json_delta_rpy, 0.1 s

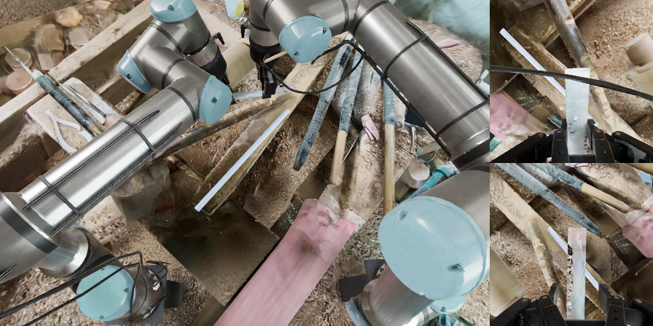R 500 -2 333, 0 0 -100, -99 -16 0, 60. L 487 91 310, 5 -29 -96, 99 16 0, 30. Camera -17 48 968, 42 1 -91, -2 -100 -2

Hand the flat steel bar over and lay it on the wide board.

{"right": {"position": {"x": 0.0, "y": 0.0, "z": 0.9}, "grip": 0.69}, "left": {"grip": 0.00}}
